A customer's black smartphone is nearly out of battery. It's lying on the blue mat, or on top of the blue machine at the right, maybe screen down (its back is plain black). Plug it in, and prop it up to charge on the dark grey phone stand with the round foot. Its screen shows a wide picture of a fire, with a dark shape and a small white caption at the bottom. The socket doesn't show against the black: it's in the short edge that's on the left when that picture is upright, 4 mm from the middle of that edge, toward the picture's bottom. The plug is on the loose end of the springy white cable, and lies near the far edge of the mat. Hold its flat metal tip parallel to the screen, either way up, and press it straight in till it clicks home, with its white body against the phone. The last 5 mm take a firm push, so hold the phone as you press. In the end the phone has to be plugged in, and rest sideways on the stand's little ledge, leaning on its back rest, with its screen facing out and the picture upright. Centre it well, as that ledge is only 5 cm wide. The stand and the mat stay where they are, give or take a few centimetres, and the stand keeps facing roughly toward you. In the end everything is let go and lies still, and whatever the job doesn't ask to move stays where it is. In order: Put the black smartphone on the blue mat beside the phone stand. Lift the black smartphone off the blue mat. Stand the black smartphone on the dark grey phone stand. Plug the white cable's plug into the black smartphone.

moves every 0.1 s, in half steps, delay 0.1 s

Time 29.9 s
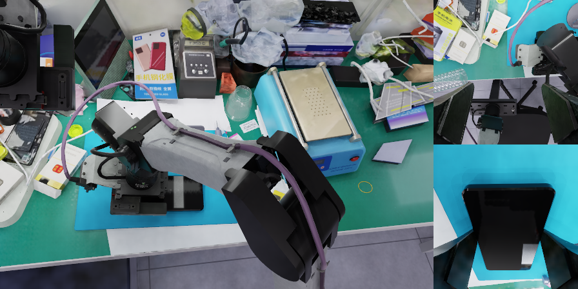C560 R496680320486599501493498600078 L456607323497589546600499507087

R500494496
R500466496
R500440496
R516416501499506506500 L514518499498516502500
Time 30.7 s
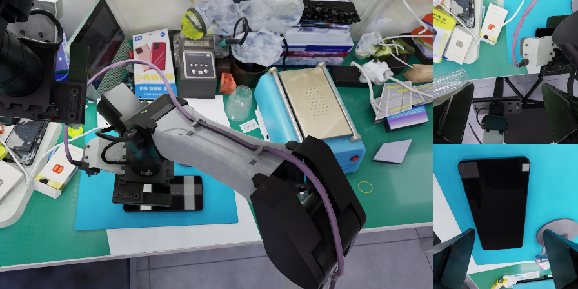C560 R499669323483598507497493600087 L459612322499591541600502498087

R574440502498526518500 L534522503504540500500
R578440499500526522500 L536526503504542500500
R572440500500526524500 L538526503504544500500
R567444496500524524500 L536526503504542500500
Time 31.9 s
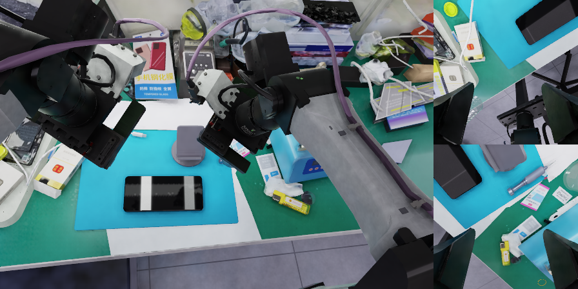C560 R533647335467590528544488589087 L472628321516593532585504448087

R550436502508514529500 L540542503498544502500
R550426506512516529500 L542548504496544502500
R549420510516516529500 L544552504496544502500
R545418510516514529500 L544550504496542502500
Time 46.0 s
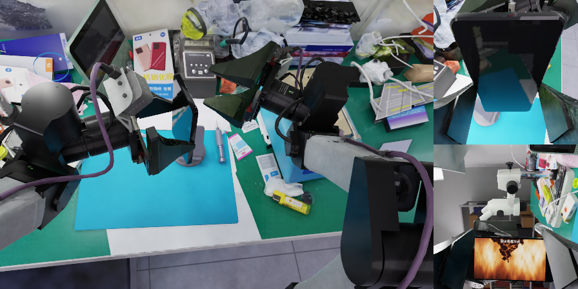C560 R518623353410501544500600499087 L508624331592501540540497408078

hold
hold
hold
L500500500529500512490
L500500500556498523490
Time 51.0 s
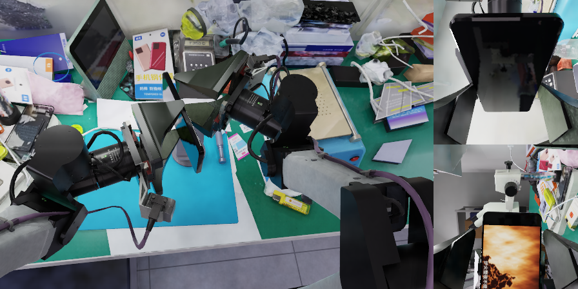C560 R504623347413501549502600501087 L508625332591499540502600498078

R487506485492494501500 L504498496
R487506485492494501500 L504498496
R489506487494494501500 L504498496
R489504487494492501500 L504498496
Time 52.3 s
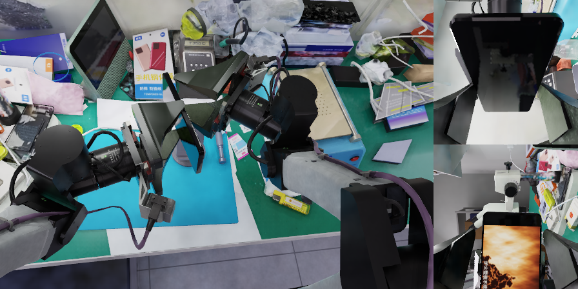C560 R504624347413501549502600501087 L508625331592499540501600498078

R512508501494494499500
R510508501496496500500
R510508503496496500500
R510508503496496500500
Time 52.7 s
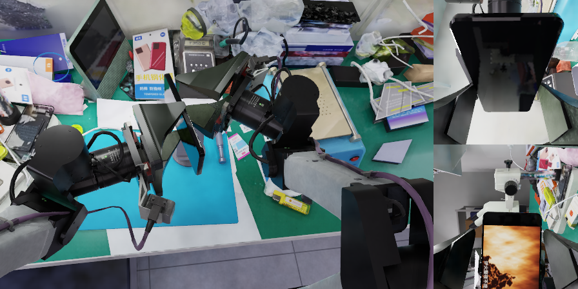C560 R505624347413501548502600501087 L508625331592499539501600498078

R508508503 L498498504
R506508504 L496498504
R503508506 L496498506
R501506506 L495498508
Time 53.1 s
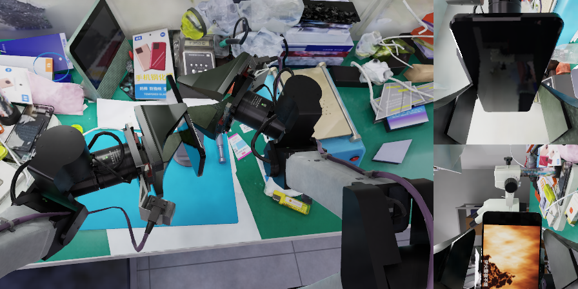C560 R506624346411501546502600500087 L509625330593499538501600498078

R501504508 L495498508
R503500510 L496498506
R503498510 L496496506
R503498510 L496496504
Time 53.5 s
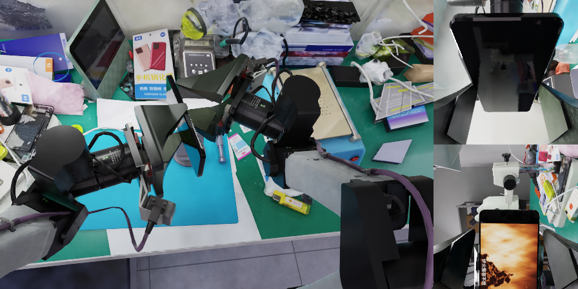C560 R505625345410502545502600498087 L509625330593500538501600498078

R503498508 L496496504
R503500508 L496496504
R501500506 L496496504
R501500506 L498496504
R503500506 L498496502
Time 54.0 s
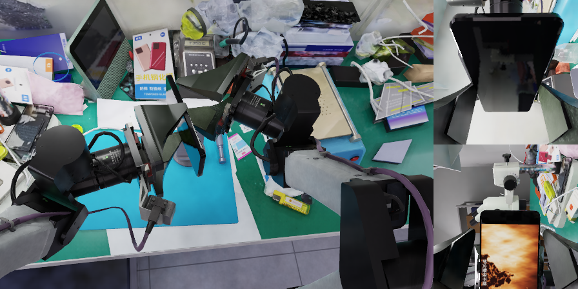C560 R505625346411502545502600498087 L509625330592500538501600498078

R502500504
R502500504
hold
hold
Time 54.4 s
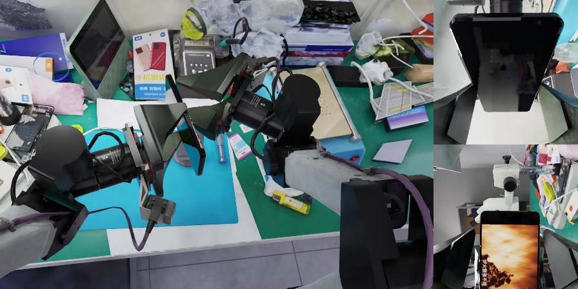C560 R505625346411502546502600498087 L509625331592500538501600498078

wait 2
R502502498498502502500
R502504498
R496504496
R491504493
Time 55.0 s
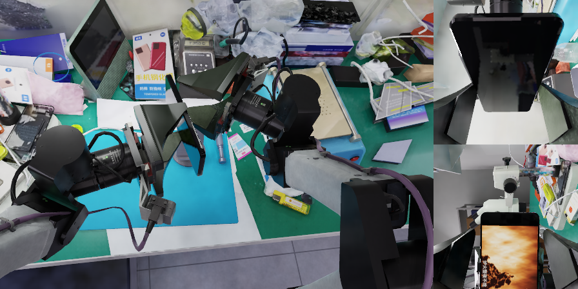C560 R506625347411502547502600498087 L509625331592500538501600498078

R491504491
R487504489
R481504484
R479504482
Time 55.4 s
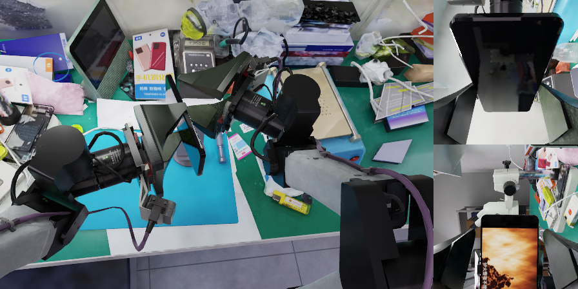C560 R506625347412502548502600498087 L509625331592500538501600498078

R483504483
R489504485
R493504485
R493504485
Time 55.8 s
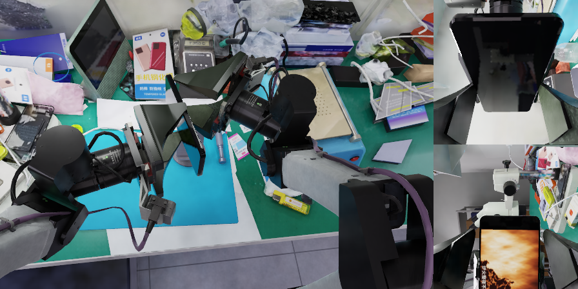C560 R504625347412502548502600498087 L509625331592500538501600498078

R493504485
R495500490
R499496494
R500494496
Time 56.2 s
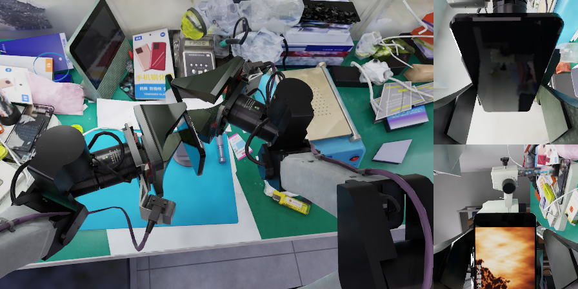C560 R503626346412503547501600496087 L509625331592499538502600498078

R500494498
R500494498
R500496498
R500496498
R500496498
R500496498
R500496498
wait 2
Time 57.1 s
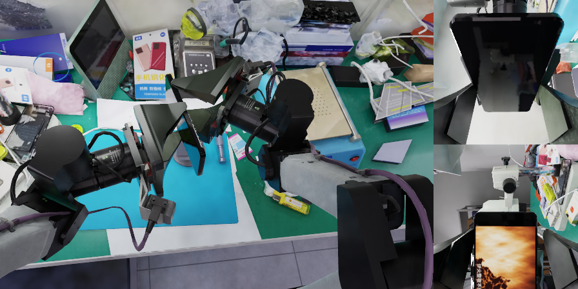C560 R503626345412502547501600497087 L509625331592499538502600498078

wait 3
R498498500
R494496498
R496496498
R496498500
R500502502496502500460
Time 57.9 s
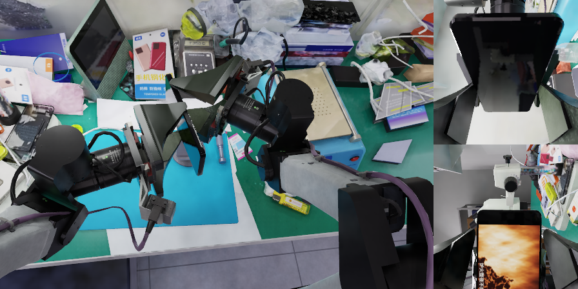C560 R503624345412501547501600499087 L509625331592499538502600498078

R500504504496502500460
R500502502496500500460
R500502502496500500460
R500502504496500500460
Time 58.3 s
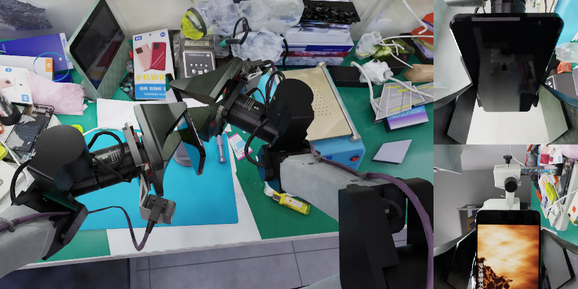C560 R503624345412501547501600498078 L509624331592499538502600499078

hold
hold
hold
hold
hold
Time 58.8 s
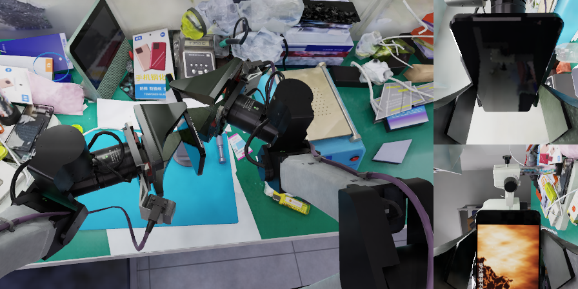C560 R503625345412502547501600497078 L509625331592499538502600498078

hold
hold
hold
L500500500502500500514
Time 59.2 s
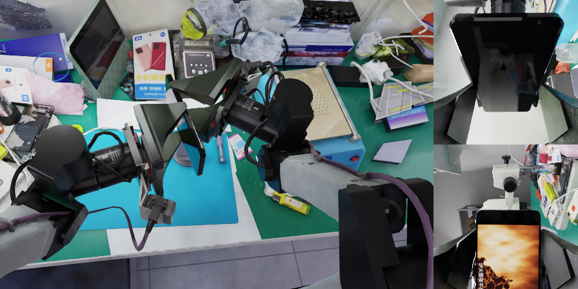C560 R503625345412502547501600497078 L509625331592499538502600497078

L500500500502500500510
L500500500502500500509
R500494502 L500504500
R500492500 L500504500
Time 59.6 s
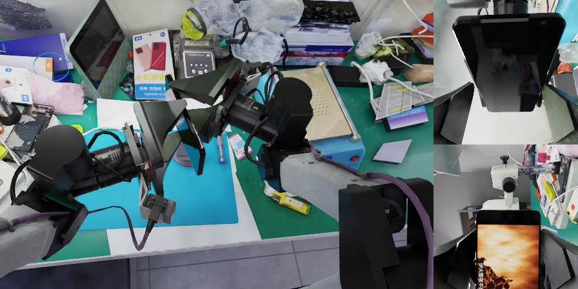C560 R503626345412504547501600494078 L509624331592499538502600498087

R500494500 L500506500
R500494500 L481506490
R500494500 L461506483
R500494500 L419510483
L387516484
R505500488523500486490 L406542492475504508494
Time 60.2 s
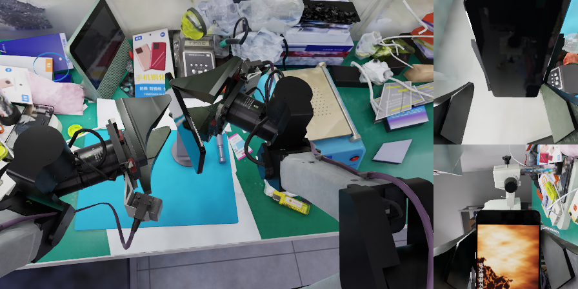C560 R502625345412503547501600495078 L499621331590496542503600503087

R510498479545498472490 L442566493451508514494
R515496469560496459490 L482582498424508518487
R517494463566494453490 L491588509406502522490
R517500461566494451490 L493606515392494525485
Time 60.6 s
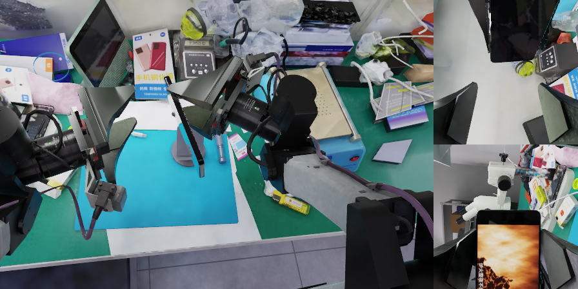C560 R503624344412503547509599511078 L489621333590503544499600496078

R519510463564494449490 L491632513381490528491
R519516463565494447490 L489654511373486529485
R519516463565494447490 L488658501371484531490
R517520465567494447490 L489646489373484531485
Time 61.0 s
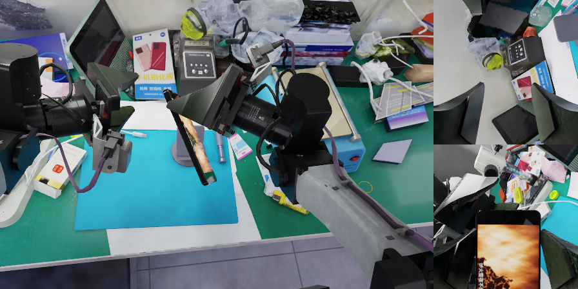C560 R505622337412507546532582548078 L488626344585532541489588454057

R517524469567496447490 L488632481377486532491
R513534469565496445490 L486624471377484532485
R511542467565496445490 L485620461375484532490
R509558467563494445490 L483636462373482531488
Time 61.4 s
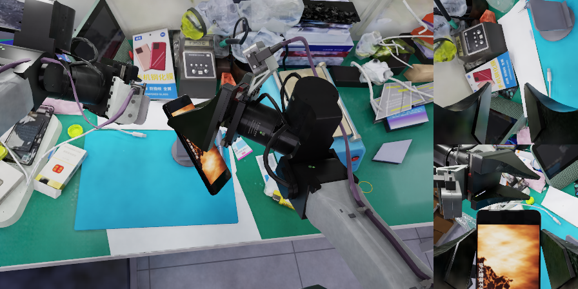C560 R507621333413510548546551573078 L487637353576559527483558421039

R509570465561492443490 L483652468373480531493
R505584466561490443490 L479666464369480531489
R501588468563488441490 L480664456369480533493
R497596470565486441490 L484614432394484523500
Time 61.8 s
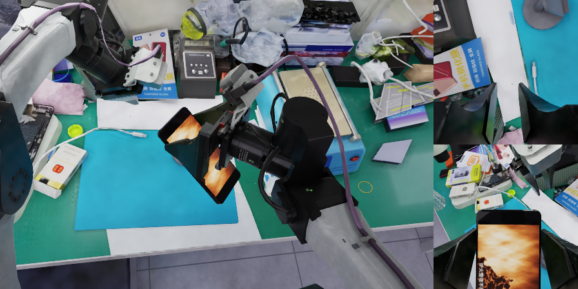C560 R506628328414516548550513586078 L486655364566575503484518403025

R494598475567486441490 L488564409418488517500
R494598479571486444490 L491522393437492511500
R491588485577486446490 L497504415453494506500
R493574493583484449490 L498508428459494505500
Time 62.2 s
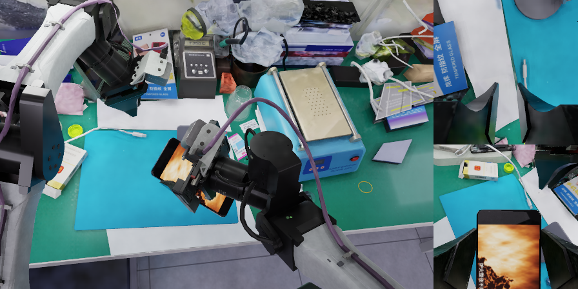C560 R504643322415527545541483589078 L485665363561579488488494401024

R492568501584484451490 L498508432461494505500
R497556510584484451490 L499508438466496503500
R501544514584482453490 L499508446470498503500
R502528518584478455490 L498508456476498502500
